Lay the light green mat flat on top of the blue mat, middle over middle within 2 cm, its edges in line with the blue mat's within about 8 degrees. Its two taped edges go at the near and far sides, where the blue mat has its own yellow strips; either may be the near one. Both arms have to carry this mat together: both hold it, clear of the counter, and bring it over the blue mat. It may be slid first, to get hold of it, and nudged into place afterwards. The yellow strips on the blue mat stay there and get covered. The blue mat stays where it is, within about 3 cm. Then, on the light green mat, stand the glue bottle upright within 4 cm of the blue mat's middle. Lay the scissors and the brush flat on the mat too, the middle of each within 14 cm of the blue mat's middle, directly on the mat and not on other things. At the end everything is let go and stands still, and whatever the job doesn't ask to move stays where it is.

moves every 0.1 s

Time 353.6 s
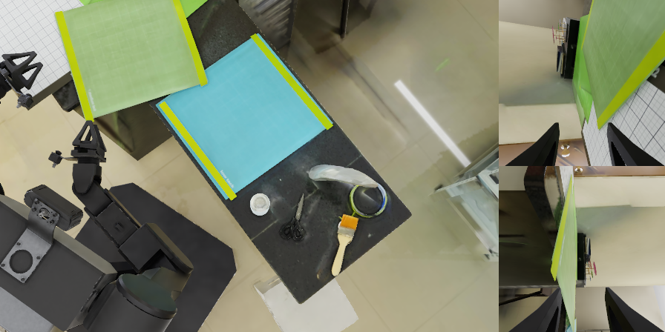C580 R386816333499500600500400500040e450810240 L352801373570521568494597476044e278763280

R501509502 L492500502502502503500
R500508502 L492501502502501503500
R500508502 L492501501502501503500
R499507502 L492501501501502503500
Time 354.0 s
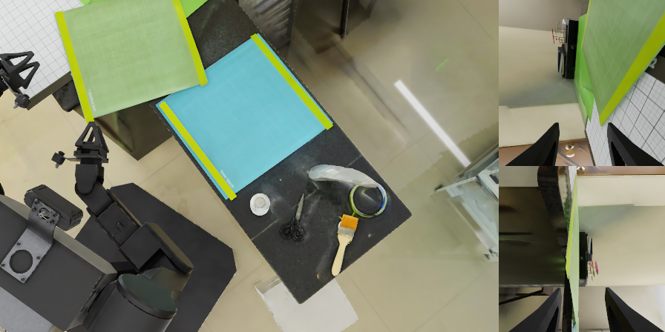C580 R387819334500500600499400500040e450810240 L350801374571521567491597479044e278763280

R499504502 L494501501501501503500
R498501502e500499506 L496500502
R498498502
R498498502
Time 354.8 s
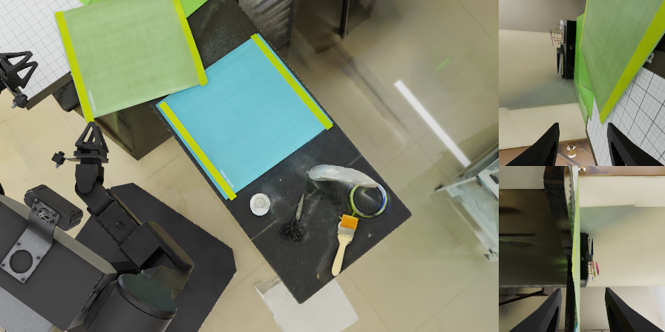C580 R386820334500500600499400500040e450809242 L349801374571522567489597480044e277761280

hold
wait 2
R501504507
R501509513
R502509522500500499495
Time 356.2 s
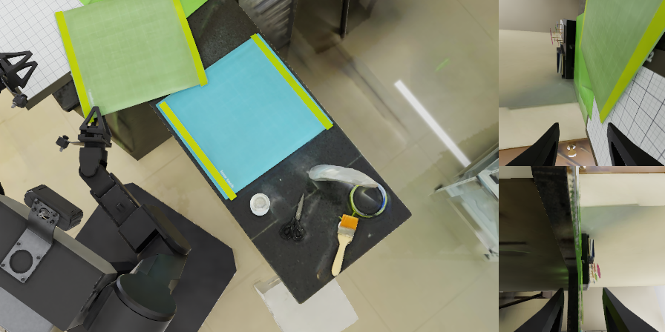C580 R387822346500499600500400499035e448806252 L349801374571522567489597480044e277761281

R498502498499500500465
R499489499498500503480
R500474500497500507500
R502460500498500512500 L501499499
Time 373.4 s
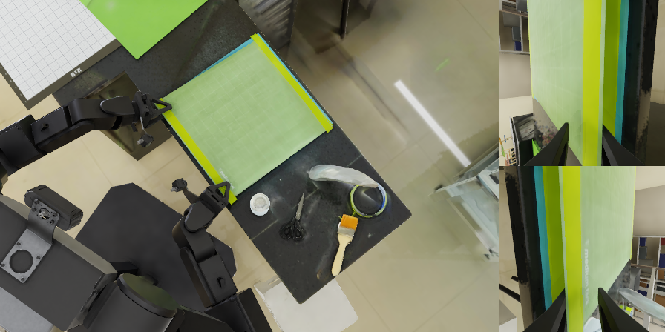C580 R478817292547555569545418535027e504787196 L438818344580555526455582464026e328797311

R489499488 L478497503501497501500
R490496489 L479493505502497501500
R488494490 L478493503502497501500
R490496490 L481494504502497501500
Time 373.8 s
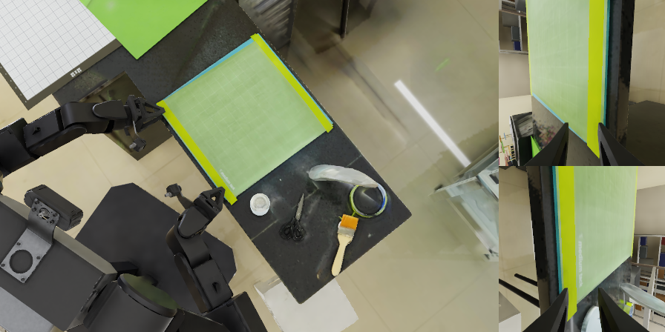C580 R475816288548555569545418535027e502788194 L434817341580555526455582464026e323796309

R492497492e493502491 L483495505502497501500
R493498493e492503491 L483495506502497501500
R493498493 L483496506501497501500
R496494495 L483497506501498501500
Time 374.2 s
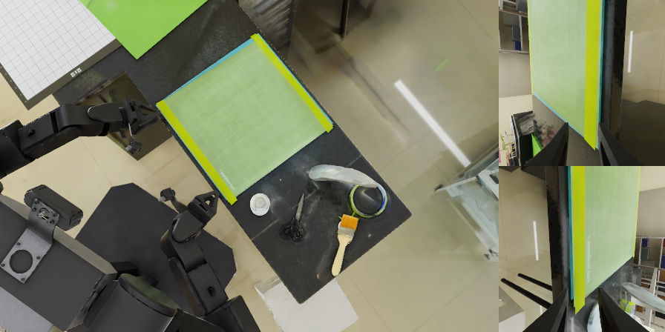C580 R472816286547556569545418536027e500789192 L431816339580554526456582464026e321796307

R496495495 L484496507502498501500
R496498495 L485498508502497502500
R498499497 L488498509502497501500
R500499498 L490498509502497501500
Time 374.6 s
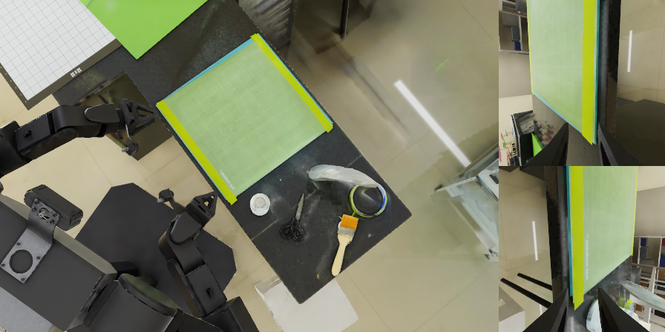C580 R471815285547555569545418536027e500789191 L430815339580555526455582464026e319795307

R500499498 L490499510501497502500
R500499498 L491498510501497501500
L491497511502497500500
L492500507
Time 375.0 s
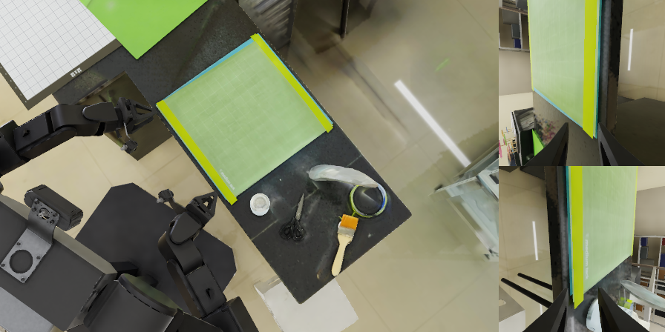C580 R471815285547555569545418535027e499789191 L428815340579555527455582464026e319795307

L494501503
L498500502
L499499502
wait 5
R501498494504504505508
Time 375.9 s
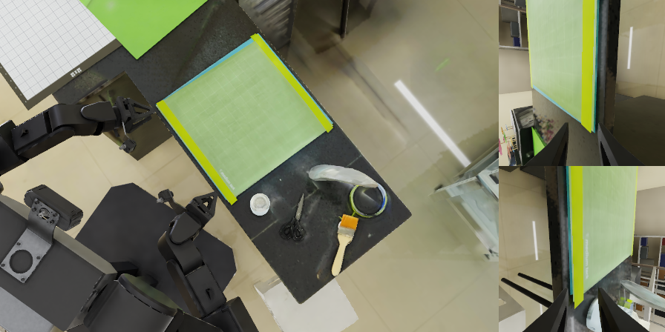C580 R471814285547555569546418534028e499789190 L427815341578555528455582464026e318795307

R502496487508508509508
R502497483509510511510
R504497486509511511506
R507496488509511510509
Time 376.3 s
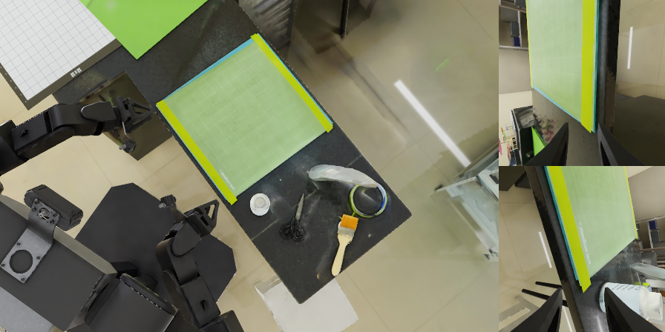C580 R471813279548554569563424516039e495789182 L427815341578555528455582464026e318795307

R506496490510511511506
R507497490510511511509
R507498491509511511506
R508499492509511512509
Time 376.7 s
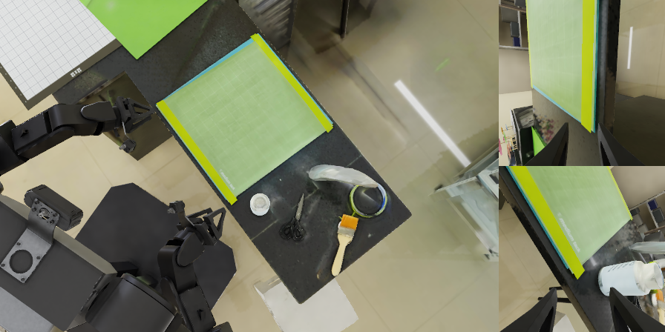C580 R475811275551551569574433495049e491788176 L427815341578555528455582464026e318795307

R508498494509511513506
R510497494509511512509
R511496496510511512507e486502490
R513497496510511512509
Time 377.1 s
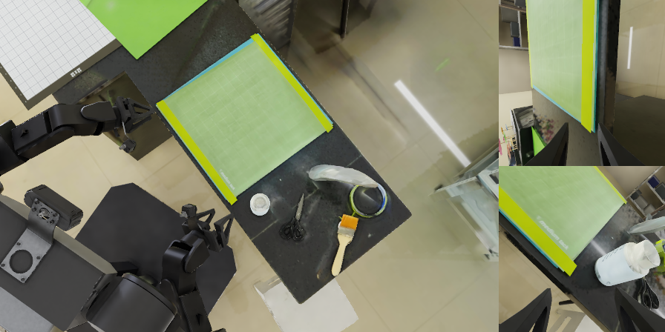C580 R479810273552551568582449475059e487788172 L427815341578555528455582464026e318795307

R514496496510512512506
R516496498510511511509
R516495499511511511507
R517496499510512511509
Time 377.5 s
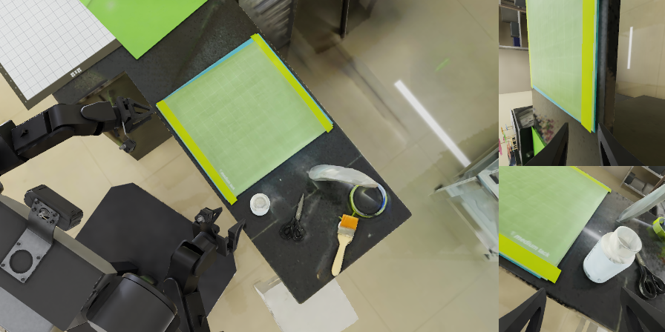C580 R485808272555550567583467456069e484788170 L427815341578555528455582464026e318795307

R518496500510512512506
R511497501507507507500
R511495502506506505507
R512497502507507507506
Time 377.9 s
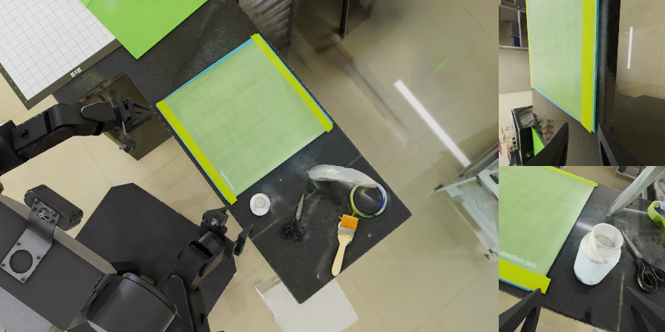C580 R490808272556550565581482444077e483789170 L427815341578555528455582464026e318795307

R513496503507507507500
R509496503504504504500
R508495504504504503506
R509496504506505505506
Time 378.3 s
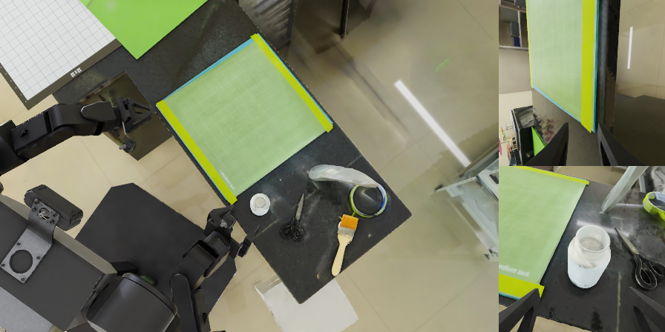C580 R493807272557551564578490439081e482789170 L427815341578555528455582464026e318795307

R509496505506505505500
R510496504506505505500
R509495505506505505500
R507495503503504502500
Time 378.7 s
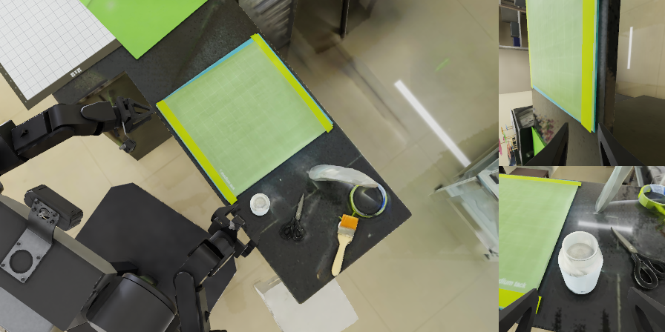C580 R495807272558551564575498434083e482790170 L427815341578555528455582464026e318795307

R503496504
R502498504
R502498504
R502498503
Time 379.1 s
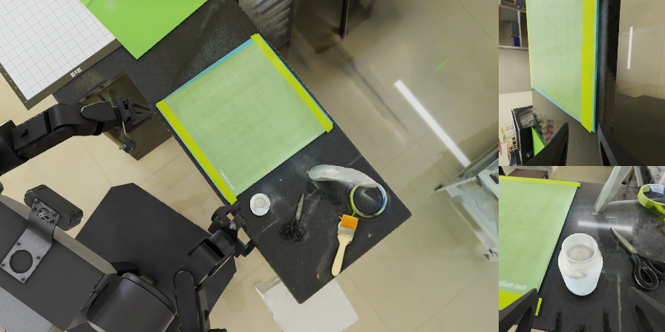C580 R496806272558551564574499433083e481791171 L427815341578555528455582464026e318795307

R502498503
R501498502
hold
hold
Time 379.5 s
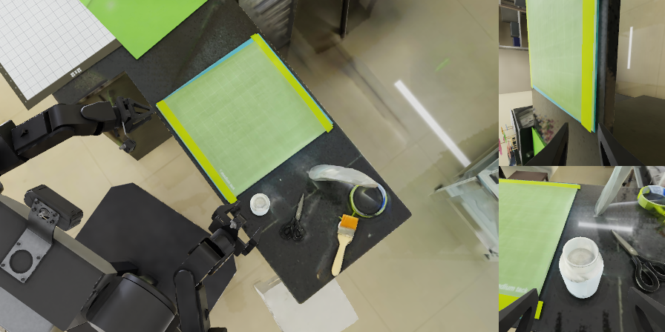C580 R496806273558551564574499433083e481791172 L427815341578555528455582464026e318795307

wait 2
R507505507
R512511514
R518516519
R518520518
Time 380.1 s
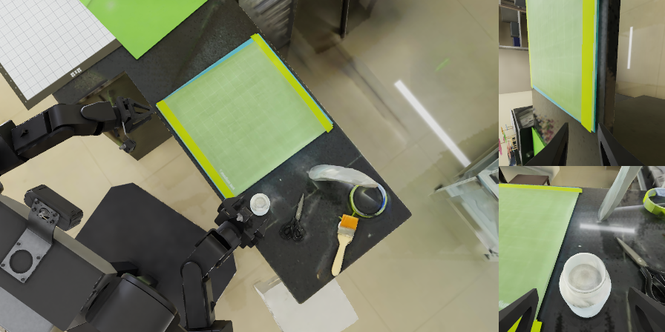C580 R500808279558549565574501433083e483793176 L427815341578555528455582464026e318795307

R513515509
R510512507
R509513508
R509511507
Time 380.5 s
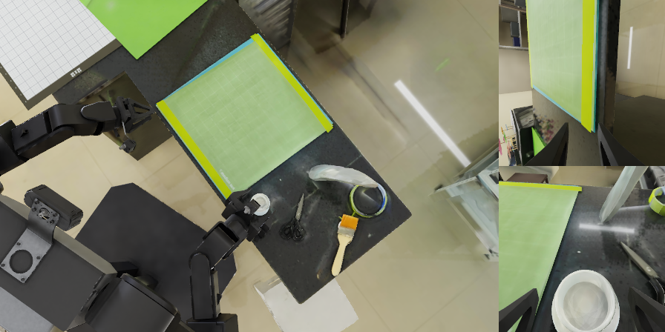C580 R504812283558549564574500433083e485794179 L427815341578555528455582464026e318795307

R506508503
R502507500
R501506500
R500504500500500500460
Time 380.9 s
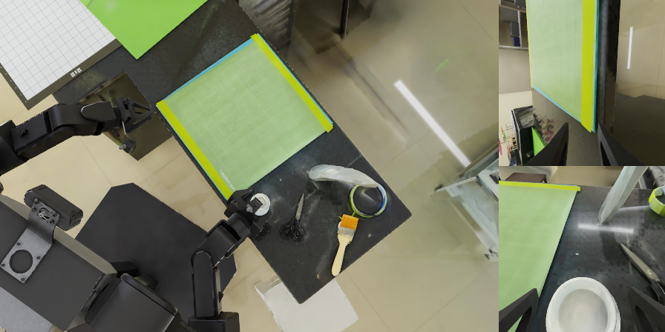C580 R505812283559549564574500433077e485794180 L427815341578555528455582464026e318795307

R500504500500500500460
R500505499499500501466
R500504499499500501486
R500504499499500500487
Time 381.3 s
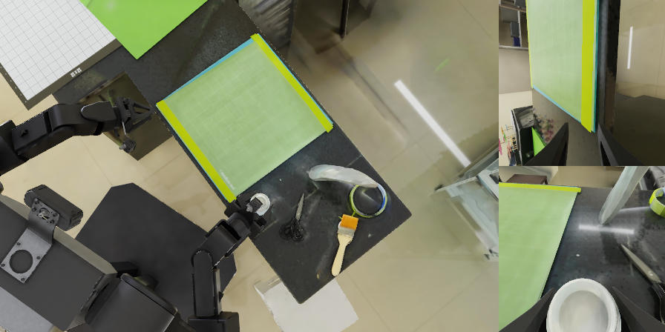C580 R505812284559549565574500433049e485794180 L427815341578555528455582464026e318795307

R500504499499500500487
R500504499499500500488
R500499498
R500495499
R500485499
R500477500
